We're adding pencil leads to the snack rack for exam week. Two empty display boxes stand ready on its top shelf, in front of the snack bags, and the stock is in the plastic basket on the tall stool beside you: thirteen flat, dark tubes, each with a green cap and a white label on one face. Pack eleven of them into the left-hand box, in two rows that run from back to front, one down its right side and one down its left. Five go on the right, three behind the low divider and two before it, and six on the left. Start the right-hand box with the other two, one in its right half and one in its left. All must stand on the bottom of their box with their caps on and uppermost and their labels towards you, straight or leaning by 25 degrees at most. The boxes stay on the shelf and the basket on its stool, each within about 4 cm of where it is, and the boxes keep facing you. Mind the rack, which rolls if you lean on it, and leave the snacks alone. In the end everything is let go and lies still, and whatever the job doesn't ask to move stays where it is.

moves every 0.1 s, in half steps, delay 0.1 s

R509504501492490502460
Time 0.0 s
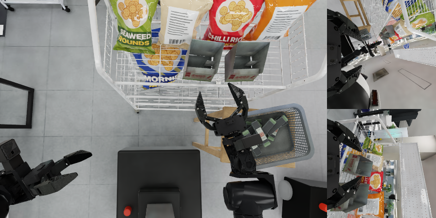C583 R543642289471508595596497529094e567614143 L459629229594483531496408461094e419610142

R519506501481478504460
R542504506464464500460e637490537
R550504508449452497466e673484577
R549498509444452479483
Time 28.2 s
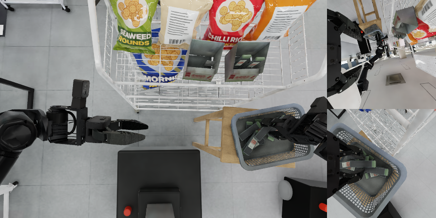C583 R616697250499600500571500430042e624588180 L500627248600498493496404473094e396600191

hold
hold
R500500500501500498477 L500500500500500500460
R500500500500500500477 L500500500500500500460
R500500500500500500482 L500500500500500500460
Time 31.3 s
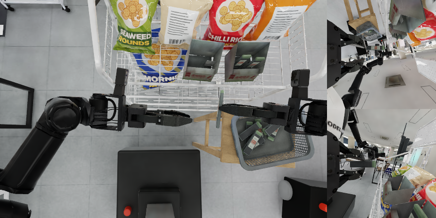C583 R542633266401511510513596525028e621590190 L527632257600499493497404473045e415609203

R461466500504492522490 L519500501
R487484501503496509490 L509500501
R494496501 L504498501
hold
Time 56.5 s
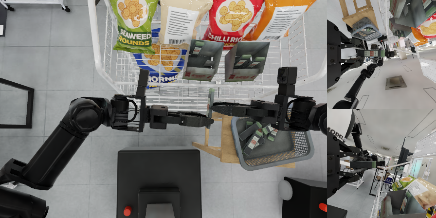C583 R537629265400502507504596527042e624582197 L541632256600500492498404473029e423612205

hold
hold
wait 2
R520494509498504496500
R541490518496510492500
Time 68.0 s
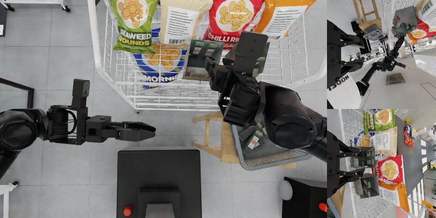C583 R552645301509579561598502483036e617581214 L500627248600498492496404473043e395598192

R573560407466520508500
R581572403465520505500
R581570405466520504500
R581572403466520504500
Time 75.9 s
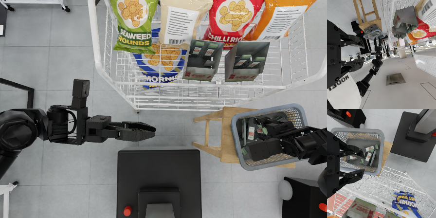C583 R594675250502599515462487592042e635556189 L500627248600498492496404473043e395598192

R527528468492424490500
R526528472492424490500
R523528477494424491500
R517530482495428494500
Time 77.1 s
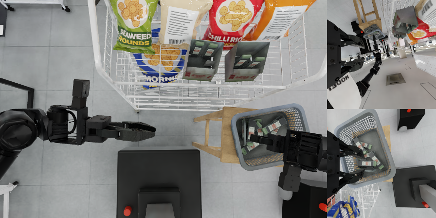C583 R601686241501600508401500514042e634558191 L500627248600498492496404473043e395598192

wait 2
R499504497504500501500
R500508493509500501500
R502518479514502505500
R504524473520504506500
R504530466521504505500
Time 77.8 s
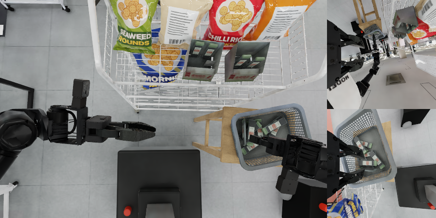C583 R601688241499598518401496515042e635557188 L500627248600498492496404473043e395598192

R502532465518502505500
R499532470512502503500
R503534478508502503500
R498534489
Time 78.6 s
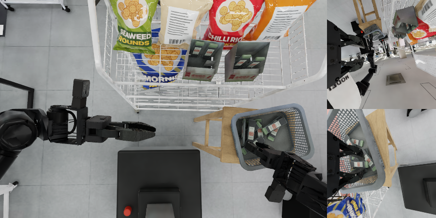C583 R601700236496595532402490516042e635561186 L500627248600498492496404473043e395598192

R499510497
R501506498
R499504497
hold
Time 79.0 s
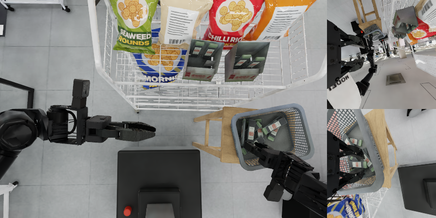C583 R601701236496595532402490516042e634562187 L500627248600498492496404473043e395598192

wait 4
R500502500
R498506499
R498504499
R499504497
hold
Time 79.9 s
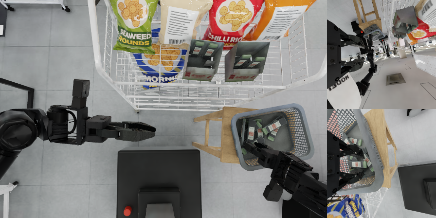C583 R601701236495595532402490516043e634563187 L500627248600498492496404473043e395598192

hold
R499502497498500499495
R499502497498500499495
hold
R499502497
R499500497
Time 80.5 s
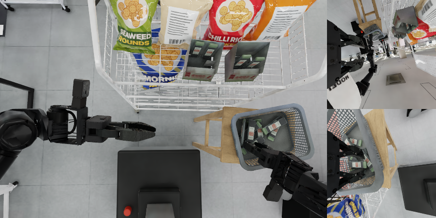C583 R601701236496595532402491516040e634563187 L500627248600498492496404473043e395598192

hold
hold
R497500498500500500480
R497500498500500500480
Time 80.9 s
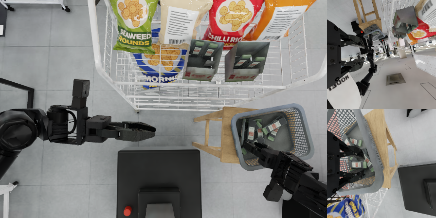C583 R601701235497595532402491516036e634563187 L500627248600498492496404473043e395598192

R495502497499500502484
R493500495499498502491
R495498497499498502491
R495500497500498500491
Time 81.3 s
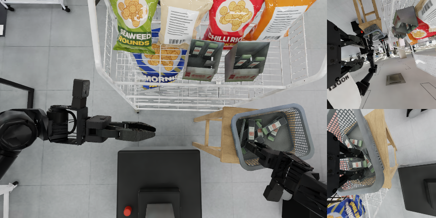C583 R601701235496595532402491516030e634562187 L500627248600498492496404473043e395598192

R496484495499502502490
R496468495499506502490
R493440500498522503490
R481420506497536508490
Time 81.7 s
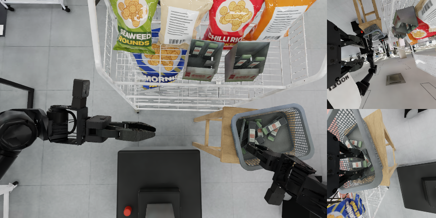C583 R600697233497595530403490521030e635559185 L500627248600498492496404473043e395598192

R454414517498548513490
R437416525502558516490
R414422538506552523490
R404428546507546529490
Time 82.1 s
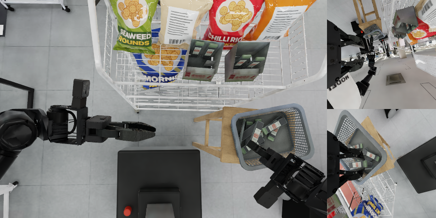C583 R589680236498595530421480558030e636554181 L500627248600498492496404473043e395598192

R399432557509536537490
R390436563511528544490
R396440567512524547490
R395440569512520549490
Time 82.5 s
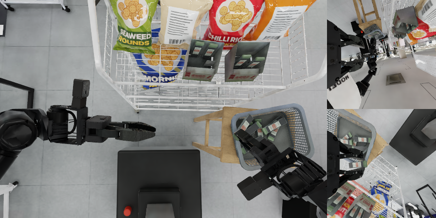C583 R571669245481591536443460572030e636554183 L500627248600498492496404473043e395598192

R400438572516520547490
R400436572519520547490
R401436568519522547490
R405434566520524542490
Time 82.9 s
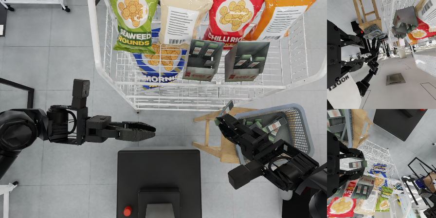C583 R548656261456573553478434572030e634559189 L500627248600498492496404473043e395598192

R407430565520528542490
R410428565520530545490e477562538
R426432563519538547490e471572531
R437436561518544548490
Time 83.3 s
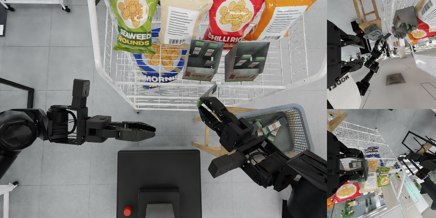C583 R532644273452552571512424564030e631567196 L500627248600498492496404473043e395598192

R455442559516548552490
R471448560513554555490
R497464558504558558490
R506470555499556562490
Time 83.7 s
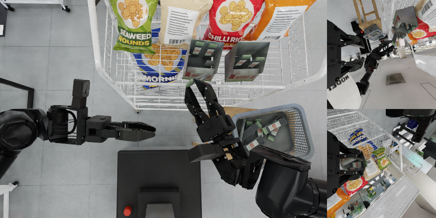C583 R524631287470525592567436539029e620586200 L500627248600498492496404473043e395598192

R527482557492556562490
R532492556487554566490
R539498553484548562490e455558474
R539502549484542559490e458550474
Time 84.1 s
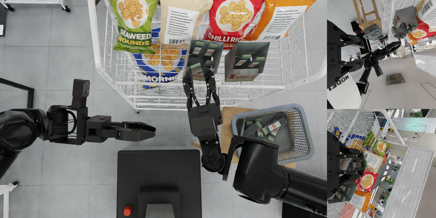C583 R530629297495526596597477511029e611598199 L500627248600498492496404473043e395598192

R531502536488530543490
R522498525493518524490
R511498512498508511490
R505496506
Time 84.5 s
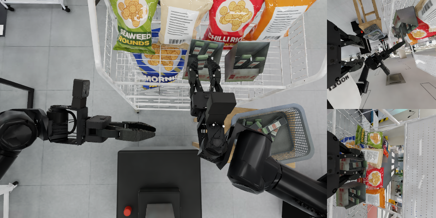C583 R534630302502533595600498498029e606604196 L500627248600498492496404473043e395598192

R503498502
R503496502
R503496502
R501496503
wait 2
R501500503501506506490
R502502504500512510490
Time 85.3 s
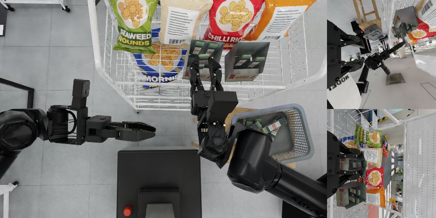C583 R534630303504532595600500496029e604605196 L500627248600498492496404473043e395598192

R503510524498518511490
R506514545499522509490
R506526559500518507490
R508540563501514503490
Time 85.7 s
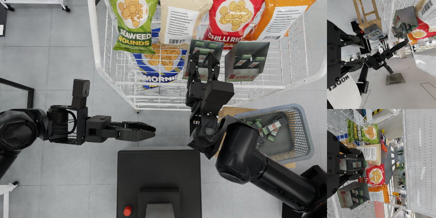C583 R535632308513533593599506484029e598609198 L500627248600498492496404473043e395598192

R508562549500508500490e453522505
R504574534e460522492
R507570514
R506550509
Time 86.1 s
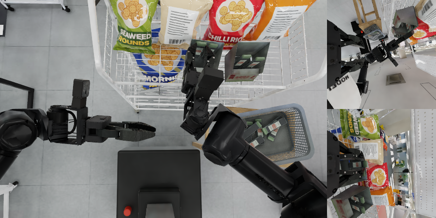C583 R536646318517533593598507480029e589613199 L500627248600498492496404473043e395598192

R503526507
R499516502
R497506501
R494504498
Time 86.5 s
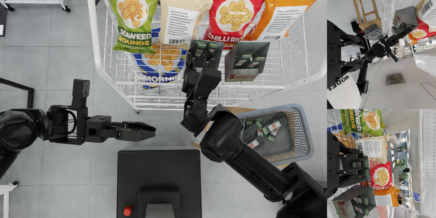C583 R537649319518533593598507479029e587614199 L500627248600498492496404473043e395598192

R494502498
R496502499
R497502498
R497502498
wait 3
R498500499500500500514
R500500500500500500507
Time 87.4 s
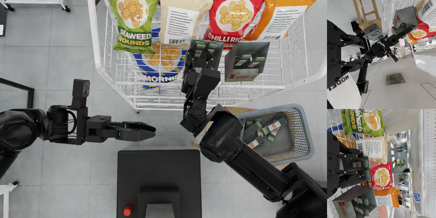C583 R537649319517533593598507479030e587614199 L500627248600498492496404473043e395598192

hold
hold
hold
hold
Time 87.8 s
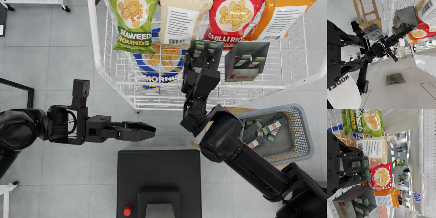C583 R537649319517533593598507479036e588614198 L500627248600498492496404473043e395598192

R497494486
R495490472
R495486443497498501500
R495484422496496502500
R516500409487492508500
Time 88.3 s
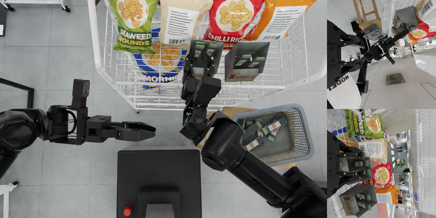C583 R536646311517534593598507480036e592613195 L500627248600498492496404473043e395598192

R537516407478488514500
R570530415470490516500
R584540419464492517500e598432441
R597546425461498515500e587426450
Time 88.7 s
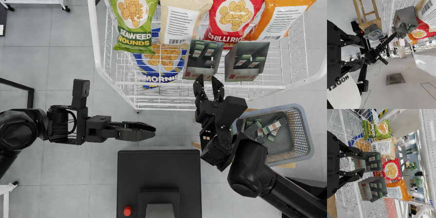C583 R544652292505551586598515485036e608605184 L500627248600498492496404473043e395598192

R598550427458504512500
R599548432456510511500
R598548434456514508500
R600548435456518508500
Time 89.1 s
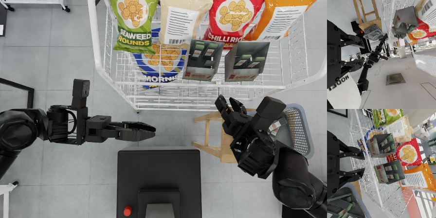C583 R566664275502579561595519473036e624588178 L500627248600498492496404473043e395598192

R598550434456522508500
R600552438458528508500
R596552437458532508500
R595556439460538509500
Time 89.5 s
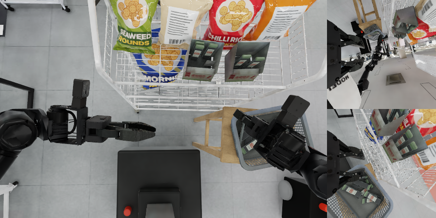C583 R584675260503595532586514451036e630578178 L500627248600498492496404473043e395598192

R592558444462544510500
R580564450464546510500e488526492
R569564462469546510500e480544494
R542546478479534510500
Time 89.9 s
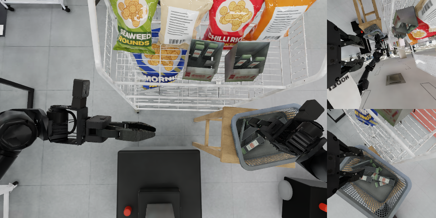C583 R598687250502600508568504427036e630578178 L500627248600498492496404473043e395598192

R531526494488522504500
R513510502496510502500
R504502501
hold
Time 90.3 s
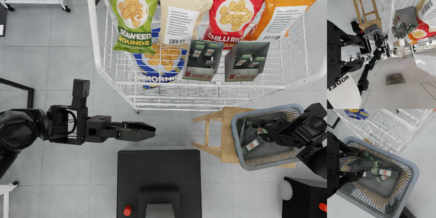C583 R603692248500600500558500418036e628582178 L500627248600498492496404473043e395598192

hold
hold
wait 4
R494500501497494501491
R492500502495488504491
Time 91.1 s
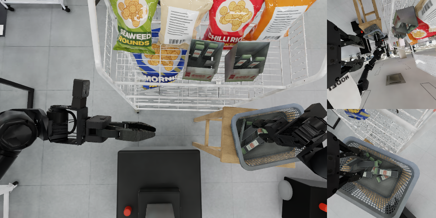C583 R603692248499600500558500419035e628582178 L500627248600498492496404473043e395598192

R488500504491478506493
R485500504488472507500
R482498509489470509500
R482498509489468509500
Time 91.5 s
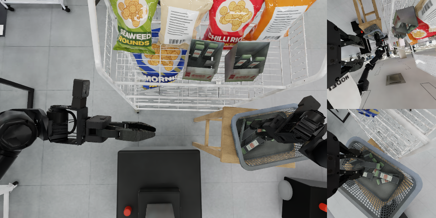C583 R599691248495599492573498432028e626585185 L500627248600498492496404473043e395598192

R484498509487468508500
R482498509487468508500
R482498512489470509500
R482498509489470509500
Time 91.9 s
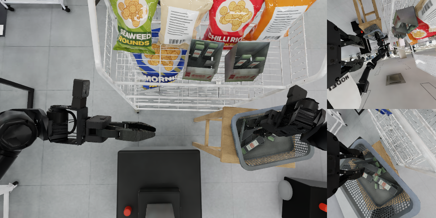C583 R596691248492598482586498449028e622588193 L500627248600498492496404473043e395598192

R486504507491476506500
R486510507494480505500
R492520502496488502500
R494526498
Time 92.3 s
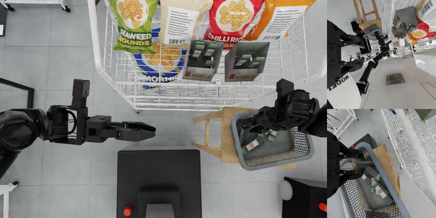C583 R593692249490596475593500464028e616591202 L500627248600498492496404473043e395598192

R496528495
R495530494
R495526494
R496520495
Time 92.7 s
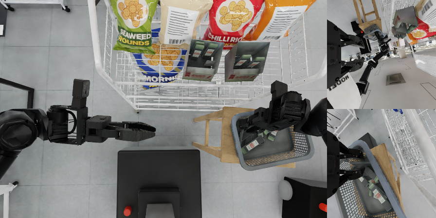C583 R592698248490596474594500465028e614594203 L500627248600498492496404473043e395598192

R498514496
R499510497
R498506499
hold
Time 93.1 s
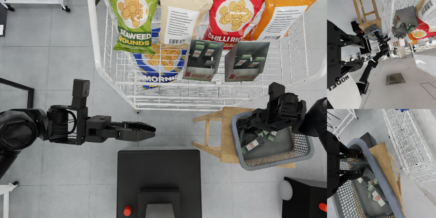C583 R592700247490596474594500465028e613594204 L500627248600498492496404473043e395598192

hold
hold
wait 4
R500500500500498500473
R500500500500498500473
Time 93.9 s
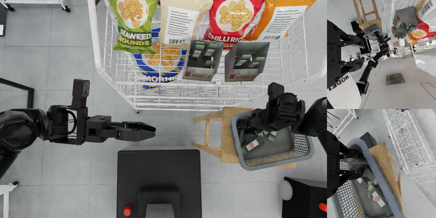C583 R592700248491596474594500465020e612595204 L500627248600498492496404473043e395598192

R500500500500500500481
R498500499500500500492
R498500499500500500492
R501500498499500502492
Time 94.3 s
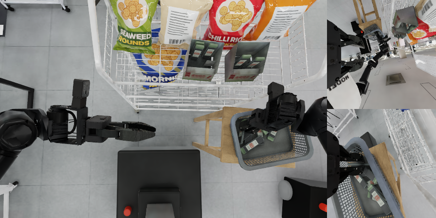C583 R592700248491596474594500465009e613594204 L500627248600498492496404473043e395598192

R504484498
R506466502501500498492
R507436497508494496492 L505504503502498504500
R506412492513488495492 L510510507503498507500
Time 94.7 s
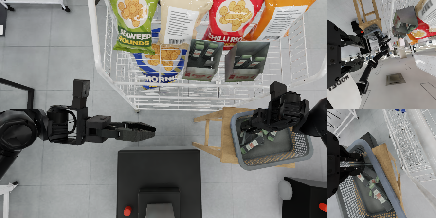C583 R592694247492597475594499466009e617591200 L501628248600500493498404473043e395598193

R478404500524484500492 L519516515505498511500
R452406511533482505492 L528522524508496517500
R423418532537482513492 L535530534510494521500
R411430553538486519492 L541530540512494525500
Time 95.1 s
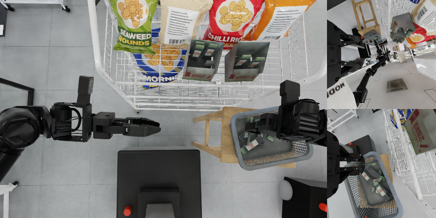C583 R586677249492599492597506476009e626583191 L505632252599510496508405469043e397599194

R399440567537490520492 L543530546514494526500
R400446572535492519492 L541526550514494526500
R392446574534492521492 L541528550512494525500
R394446573534492521492 L541526550510494524500
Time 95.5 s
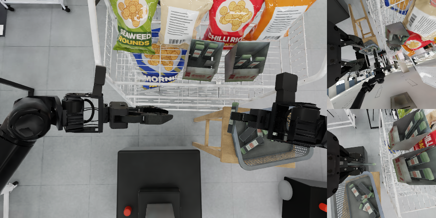C583 R566665263478596517596525487009e626583189 L513640262595530503529412462043e402602200

R393440572533490523492 L541526547510496521500
R394436571531490521492 L542524545509496518500
R399436567530490520492 L535522538507496514500
R403438560528488519492 L530516527505498511500
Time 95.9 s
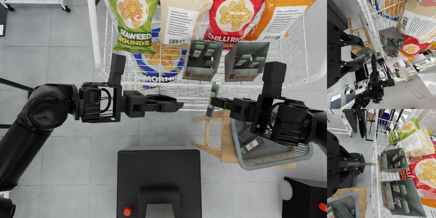C583 R542652279460584537591542502009e621591192 L521646272589544509544421457043e411604207

R433456539520492514492 L518512520503498507500
R457472524512494508492 L512506511502500504500
R480490511505498503492 L504506505
R494496505
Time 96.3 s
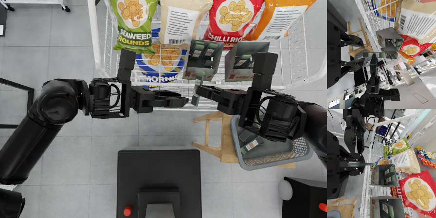C583 R532646284453577543587548510009e617594194 L524647275588547510547423456043e414604210

hold
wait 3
L513502502
L528504502501498503500
L542506499
